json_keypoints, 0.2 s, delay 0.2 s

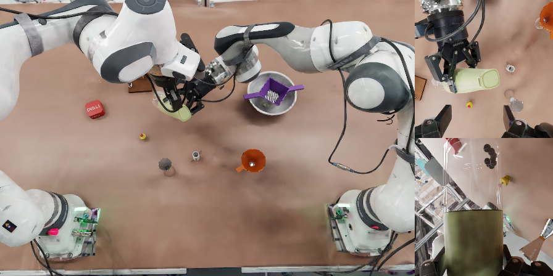R 339 135 179, -55 80 -23, -44 -51 -73, 68. L 299 115 339, 0 0 -100, -91 -41 0, 68. Camera -82 9 1055, 33 0 -94, -1 -100 -1
{"right": {"points": [405.1, 38.4, 206.6, 358.3, 157.2, 211.7, 319.2, 112.0, 147.1]}, "left": {"points": [298.3, 115.1, 459.2, 258.3, 97.1, 339.1, 339.1, 132.9, 339.3]}}

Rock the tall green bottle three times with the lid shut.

{"right": {"points": [403.6, 39.9, 208.6, 356.3, 149.8, 183.2, 317.5, 121.9, 179.7]}, "left": {"points": [298.4, 115.2, 459.3, 258.4, 97.4, 339.2, 339.0, 133.0, 339.4]}}
